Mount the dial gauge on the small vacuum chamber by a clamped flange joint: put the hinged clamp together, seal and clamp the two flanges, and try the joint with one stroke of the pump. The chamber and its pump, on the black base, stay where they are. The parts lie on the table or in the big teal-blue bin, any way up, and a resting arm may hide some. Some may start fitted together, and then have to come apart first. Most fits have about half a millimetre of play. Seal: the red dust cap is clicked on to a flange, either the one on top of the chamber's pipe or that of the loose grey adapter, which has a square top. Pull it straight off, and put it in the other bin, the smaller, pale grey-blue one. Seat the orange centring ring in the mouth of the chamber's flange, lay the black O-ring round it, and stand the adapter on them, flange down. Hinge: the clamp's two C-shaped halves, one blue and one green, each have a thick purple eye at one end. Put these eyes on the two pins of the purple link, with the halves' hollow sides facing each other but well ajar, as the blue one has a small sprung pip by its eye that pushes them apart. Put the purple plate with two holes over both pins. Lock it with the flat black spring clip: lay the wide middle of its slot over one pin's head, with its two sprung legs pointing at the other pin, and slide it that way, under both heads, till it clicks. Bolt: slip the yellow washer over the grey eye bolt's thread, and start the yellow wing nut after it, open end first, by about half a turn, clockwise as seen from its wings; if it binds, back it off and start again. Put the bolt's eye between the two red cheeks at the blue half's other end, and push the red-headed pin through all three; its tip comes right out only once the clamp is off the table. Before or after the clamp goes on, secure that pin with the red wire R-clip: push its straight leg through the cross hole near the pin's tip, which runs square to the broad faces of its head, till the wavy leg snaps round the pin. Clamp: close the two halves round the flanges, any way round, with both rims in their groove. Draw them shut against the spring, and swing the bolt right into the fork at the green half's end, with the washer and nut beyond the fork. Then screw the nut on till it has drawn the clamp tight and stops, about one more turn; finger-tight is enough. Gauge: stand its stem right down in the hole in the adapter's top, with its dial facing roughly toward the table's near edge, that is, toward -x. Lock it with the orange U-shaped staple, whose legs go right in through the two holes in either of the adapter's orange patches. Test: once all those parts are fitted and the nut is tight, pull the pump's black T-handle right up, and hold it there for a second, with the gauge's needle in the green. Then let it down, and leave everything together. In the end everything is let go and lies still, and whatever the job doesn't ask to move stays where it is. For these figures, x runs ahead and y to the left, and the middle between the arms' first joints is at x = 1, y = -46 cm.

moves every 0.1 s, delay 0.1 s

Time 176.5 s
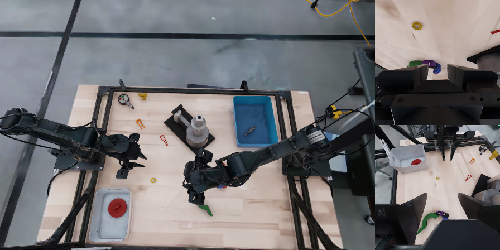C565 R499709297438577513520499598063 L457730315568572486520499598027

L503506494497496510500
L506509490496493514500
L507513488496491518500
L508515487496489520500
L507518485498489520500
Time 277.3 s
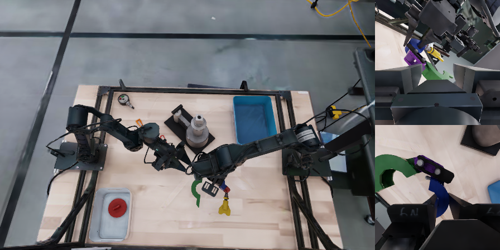C565 R531729302501600500549500587019 L503715307581504441456437436046

R503492499500509500490 L501501501477501515500
R503491498500510501490 L500500500475501518500
R503492498500508501490 L500500500480501515500
R503493499500508500490 L500500500482500513500
R503494499500507500490 L500500500482500513500
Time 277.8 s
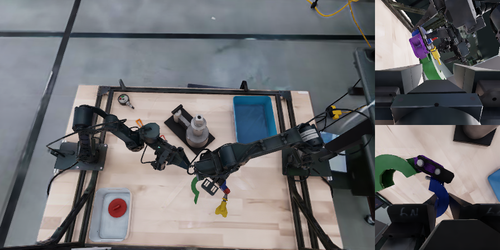C565 R533725301501600500563500578019 L503716308580502440476409465046

R503494499500507500490 L500500500483500512500
R502495500499506500490 L500500500485501510500
R502495500499505500490 L500500500487501509500
R501495499500505500490 L500500500487500509500
R502496499500504500490 L500500500491500507500
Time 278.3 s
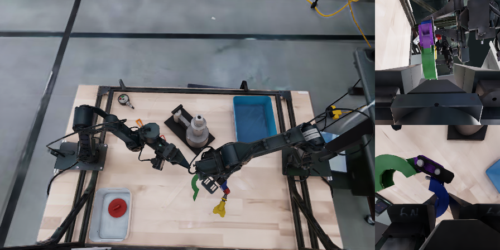C565 R534723301500600500570500571019 L503716308580501440494401490046

R501496499500504500490 L500500500491500507500
R502497499500505500490 L500500500489501508500
R502496500500505500490 L500500500487500509500
R502495500500505500490 L500500499487500509500
R502495499500505500490 L500501500487500509500
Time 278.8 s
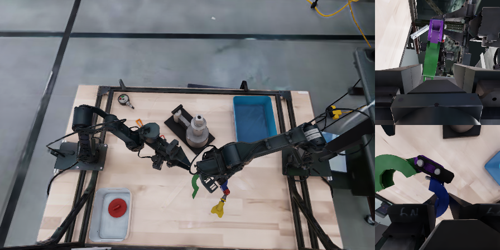C565 R535721301501600500575499566019 L503716308580501441508401509046

R502495499500506501490 L500500500487501509500
R502495499500506500490 L500500501487501509500
R501496499499503500490 L500500500492500507500
L500500500479500516500
L500500500463501527500
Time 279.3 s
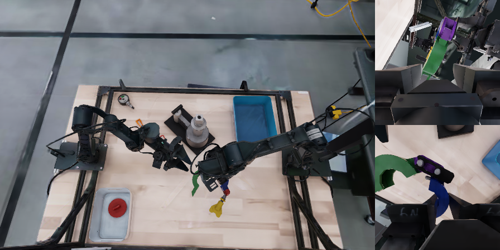C565 R535719300500600500580500560019 L503716308580501440525408531046

L500500500453501534500
L500500500453502533500
L500500500454501533500
L500500500454501533500
L501500500454501533500
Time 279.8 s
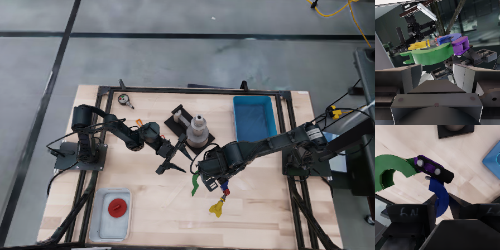C565 R535719300500600500580500560019 L503716308581501441559487580046

L500500500454501533500
L500500500454501533500
L500501500454501533500
L500500500454501533500
L500500500454502533500
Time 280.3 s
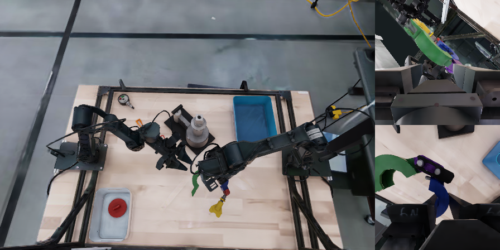C565 R535719300500600500580500560019 L503716308581501442537576553046

L500500500454502533500
L501500501454501534500
L500500500472501520500
L500500500491500506500
hold
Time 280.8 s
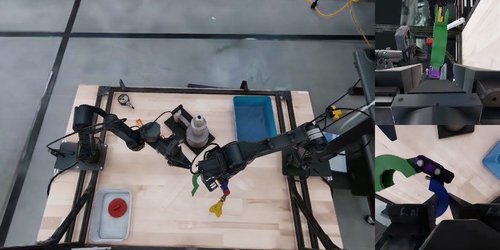C565 R535719300500600500580500560019 L503716308581501442499600501046

hold
hold
hold
L504500496
L507499494499501500500
L508499493
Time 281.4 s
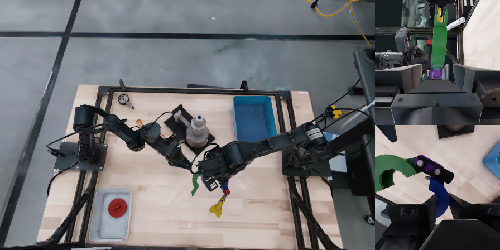C565 R535719300500600500580500560019 L504716307581501441500600502046

L507500493
L507500494
L506500496500500499500
L505499496
L505499496
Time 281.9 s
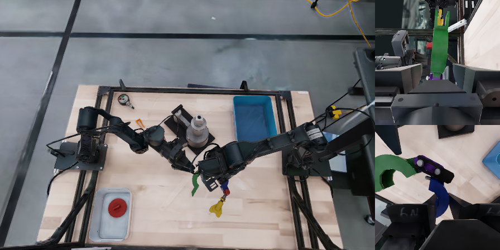C565 R535719300500600500580500560019 L507716304581500441500600501046

L505500496
L504501497
L504500498
L504500497499501500500
L504500496
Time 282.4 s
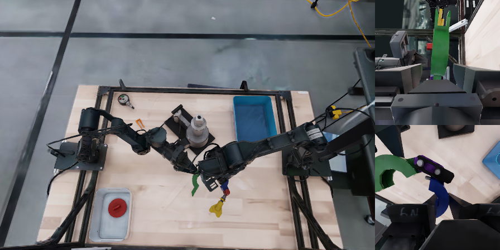C565 R535719300500600500580500560019 L510716302580500441500600501046

L503500497
L504500498
L504500497
L504500497
L504500497
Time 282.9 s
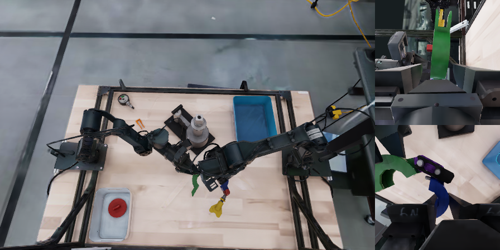C565 R535719300500600500580500560019 L511716301580500440500600500046

L504500497
L503500498
L502500499
hold
hold
